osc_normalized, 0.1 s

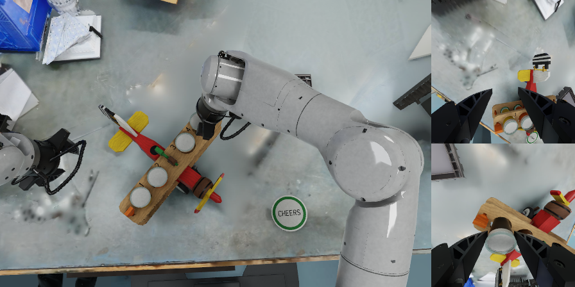R 493 27 181, 6 24 -97, -98 17 -2, 52. L 380 339 237, 24 -11 -96, 74 -62 26, 59. Camera 120 6 1026, 34 -2 -94, -5 -100 0

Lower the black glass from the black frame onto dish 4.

[-0.001, 0.002, -0.012, 0.000, 0.000, 0.000, 0.76, 0.000, 0.000, 0.000, 0.000, 0.000, 0.000, -0.33]
